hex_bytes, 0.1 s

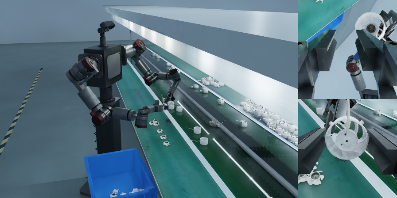R 101 696 1744, 39 27 88, 92 -13 -37, 50. L 111 718 1831, -37 30 -88, 39 -81 -44, 25. Camera 871, 0 34 94, 100 0 0

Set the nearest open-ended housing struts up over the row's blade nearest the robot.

7F87F87F17FC78D83C76B8127E57ED85F83B87BB07
